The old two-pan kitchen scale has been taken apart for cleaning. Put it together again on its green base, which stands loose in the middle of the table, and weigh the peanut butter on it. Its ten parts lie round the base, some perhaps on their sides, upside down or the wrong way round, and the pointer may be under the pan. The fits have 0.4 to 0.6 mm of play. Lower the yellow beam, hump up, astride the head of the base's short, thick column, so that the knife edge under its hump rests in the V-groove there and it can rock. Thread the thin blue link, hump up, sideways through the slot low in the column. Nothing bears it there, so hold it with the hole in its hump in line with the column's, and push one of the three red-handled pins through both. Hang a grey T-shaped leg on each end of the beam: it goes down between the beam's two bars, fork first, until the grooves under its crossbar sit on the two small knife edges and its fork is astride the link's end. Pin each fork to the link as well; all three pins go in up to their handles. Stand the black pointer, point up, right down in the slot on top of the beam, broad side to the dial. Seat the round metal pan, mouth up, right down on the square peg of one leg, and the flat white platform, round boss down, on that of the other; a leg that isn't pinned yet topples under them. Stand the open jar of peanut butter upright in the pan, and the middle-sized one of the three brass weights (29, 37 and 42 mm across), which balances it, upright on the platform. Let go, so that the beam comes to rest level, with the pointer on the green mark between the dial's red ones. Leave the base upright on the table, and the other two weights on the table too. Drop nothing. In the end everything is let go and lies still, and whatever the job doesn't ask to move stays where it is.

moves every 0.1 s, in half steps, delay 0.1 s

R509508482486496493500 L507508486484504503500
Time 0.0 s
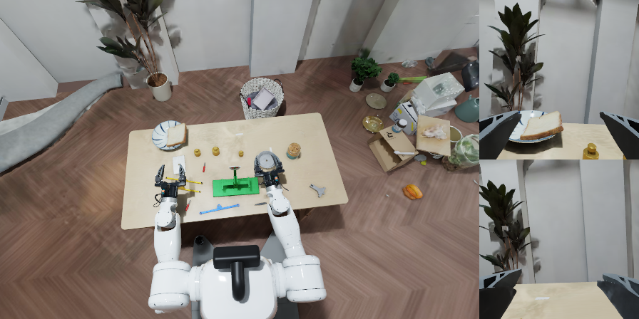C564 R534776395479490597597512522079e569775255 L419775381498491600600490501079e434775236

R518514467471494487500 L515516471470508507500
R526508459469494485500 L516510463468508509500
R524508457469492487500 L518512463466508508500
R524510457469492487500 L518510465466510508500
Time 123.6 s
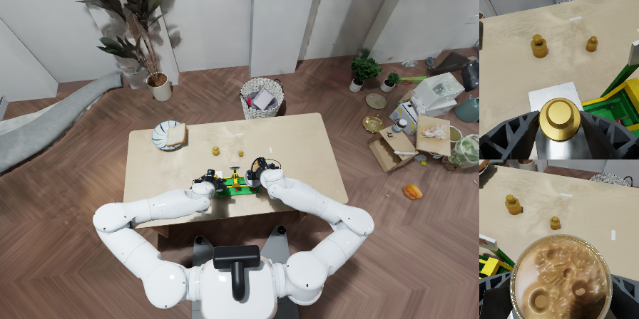C564 R524771374479577561595500532071e606725297 L472783367512576563598500481037e396707295

R494510494
R492512494500498500490
R494512496
R494510496
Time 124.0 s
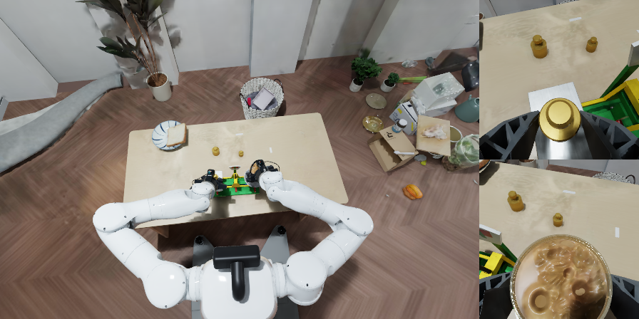C564 R523773372479577560595500533071e606726297 L472783367512576564598500481037e396707295

R494510496
R492508496
R496502498
hold
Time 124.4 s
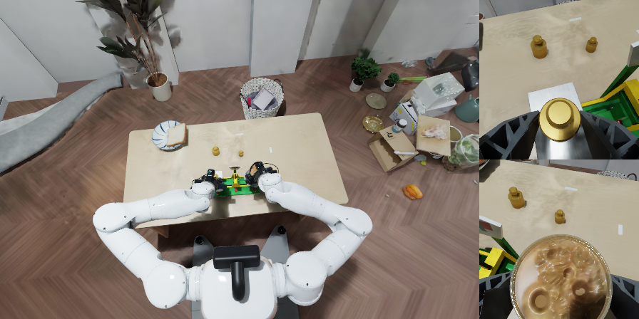C564 R522776371479577560594500533071e605726297 L473783367512576564598500481037e396707295

R498496502
R498496502
R498496502
R498496502
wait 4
R502510500 L500510500
R502516500 L500518500
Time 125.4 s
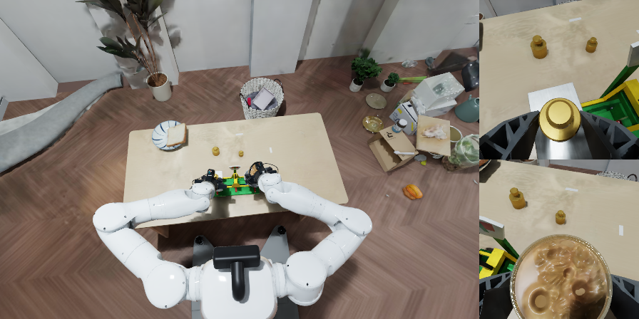C564 R522775371479577561594500533071e605727297 L473783367512576564598500481037e396708295

R502522498 L498524498
R504518500 L498518498
R502518498 L500516498
R502518498 L500518498
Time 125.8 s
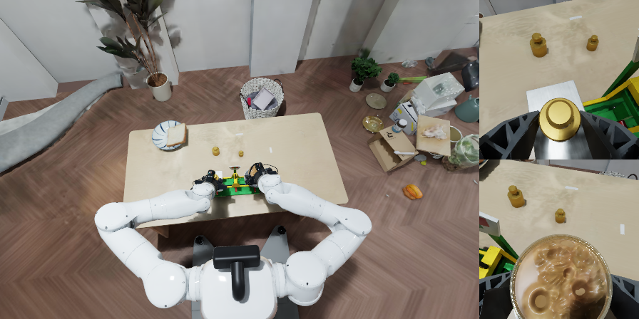C564 R522778371479576561594500533071e605728296 L473785367512576564598500481037e397709295

R500520498 L500520496
R500516500 L500516496
R500510498 L500510498
R502504498 L498506498
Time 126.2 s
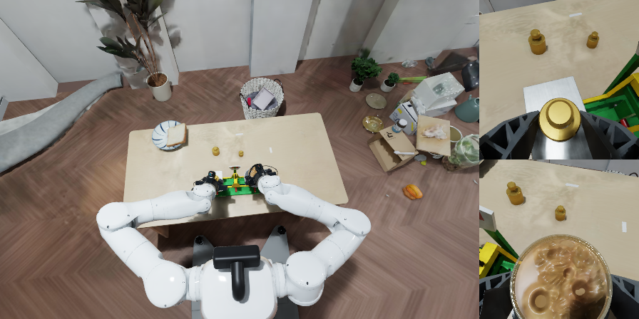C564 R522781371479577561594500533071e605728296 L473788367512576564598500481037e397710296

L498506498
L500506498
L500504498
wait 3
R500502500500500500514 L498502498498500500520
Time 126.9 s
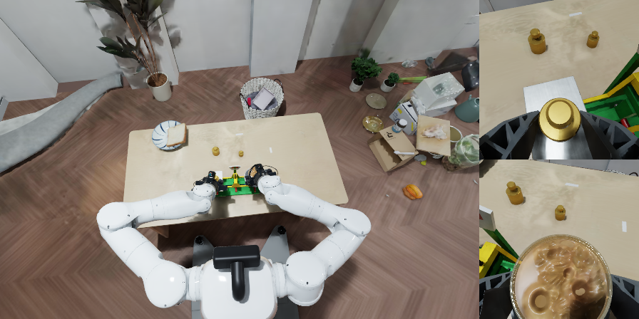C564 R522781371479577561594500533071e605728296 L473788367512576564598500481037e397710296

R500502500500500500508 L498502500498500500520
R500502500500500500507 L498502500498500500517
hold
hold
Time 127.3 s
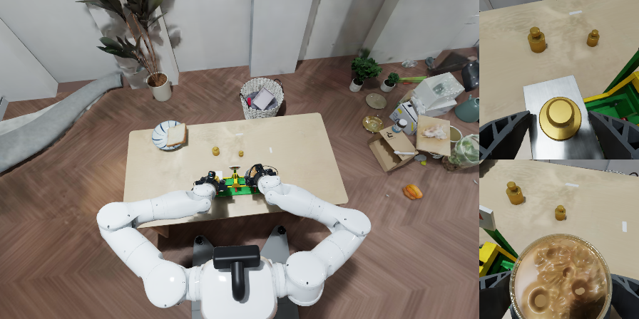C564 R522781371478577561594500533078e606728296 L473789367512576563598500481056e397710296

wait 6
R507476480 L497478482
R514452461 L494458464
R522438453502496500500 L494446458
R526440451 L494446458
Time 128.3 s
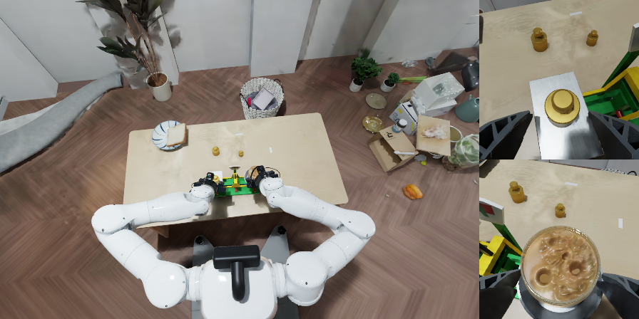C564 R524776366478577560594501533078e609725293 L471783362512577563598500482056e394708292

R542474458498492498500 L475470473500506500500
R554506466496486496500 L457494488498512502500
R567524469496488496500 L442506495494512502500
R545518478496494498500 L462504498496508502500
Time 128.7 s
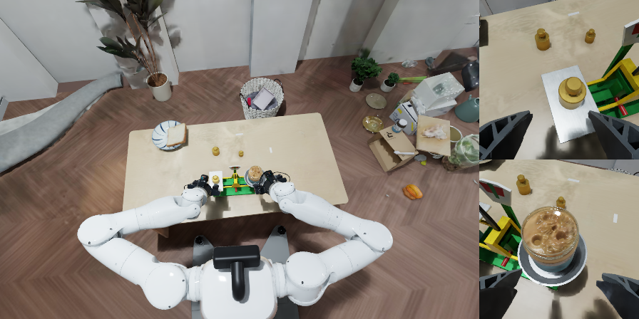C564 R532772358474578557591501540078e616718282 L465779357516578561597500475056e388706283

R547524486494492496500 L456510504498508502500e482510459
R554528492494484496500 L448518502496514502500e478512449
R574536497494486494500 L432522505494510504500
R550524498496494496500 L458514504496506502500
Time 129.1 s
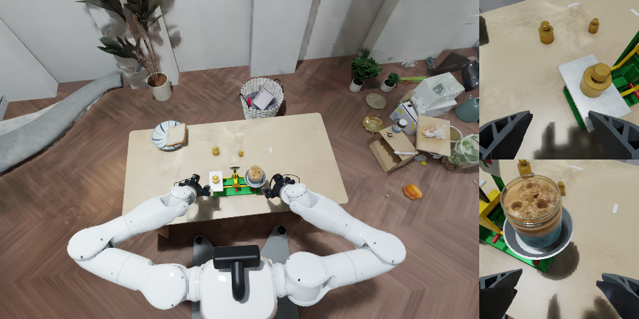C564 R542777355470580552587500549078e620713273 L456781358520580557594500467056e384706273

R543522514494494496500 L458514504496508502500
R545524532494488498500 L448518504494514502500
R556526543496490498500 L436520507494510504500
R539518530498494498500 L456514504496506502500
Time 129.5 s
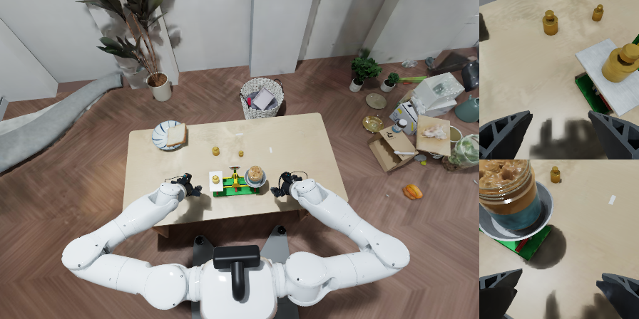C564 R552782359468582547583500556078e621712270 L446784359524582552591500459056e382707267

R529514525498496498500 L466510502498506502500
R523512527498492498500 L466512502498508502500
R525510527498494498500 L468512503498506502500
R519508521 L472510503498504502500
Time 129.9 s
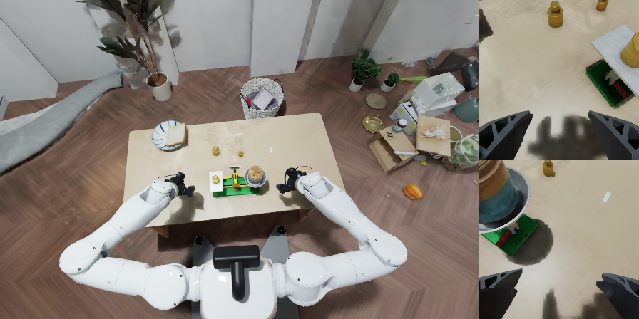C564 R558786364467584544580500560078e621713272 L439786359526583549589500454056e381707264

R513506517498498500500 L480508501498504502500
R509504514 L482506501
R509504514498498498500 L486506499498502500500
R507504512498496498500 L486506499498504500500
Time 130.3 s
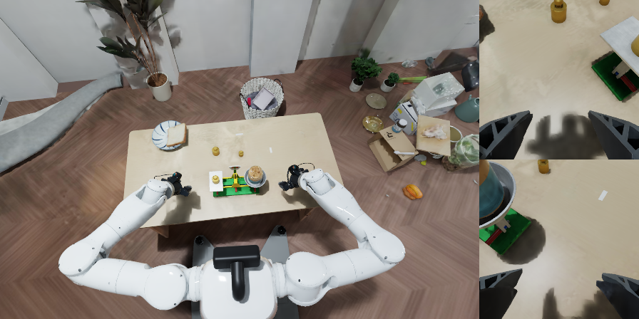C564 R561787367467584542579500562078e620714274 L435787360526584547587500451056e381707263

R507502512 L486506501
R509502512 L486506501498502502500
R506502508 L490504500
L496502500
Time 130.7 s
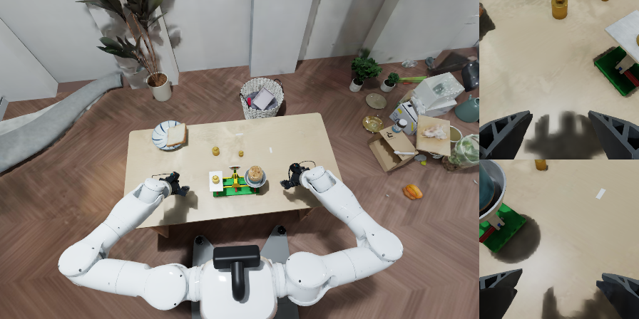C564 R563788369467585541578500563078e619715275 L433788360527585546586500450056e381707263

hold
hold
hold
hold
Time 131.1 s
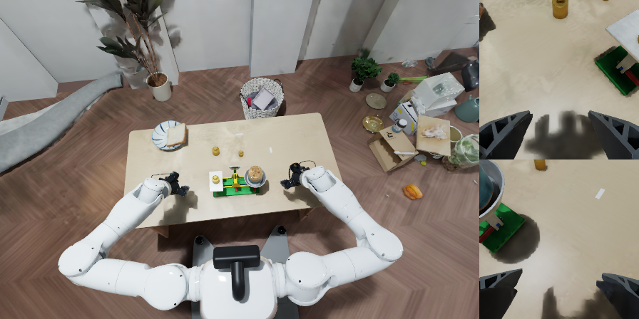C564 R563788370467585541578500563078e619715276 L432788360527585546586500449056e381707263

hold
hold
hold
hold
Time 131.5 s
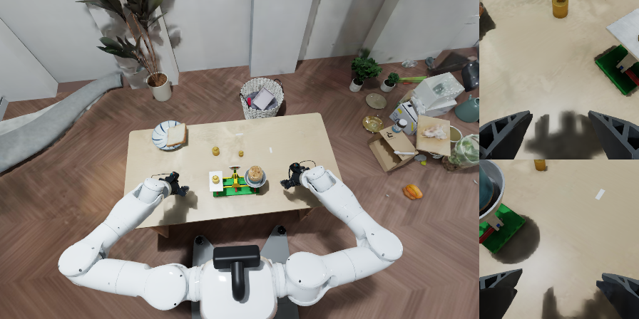C564 R563788370467585541578500563078e619715276 L432788360527585546586500449056e381707263

hold
hold
hold
hold
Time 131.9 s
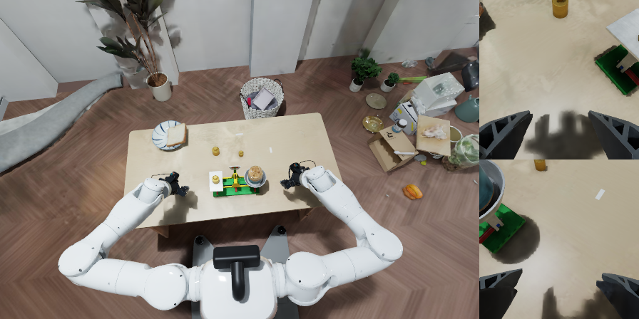C564 R563788370467585541578500563078e619715276 L432788360527585546586500449056e381707263

done
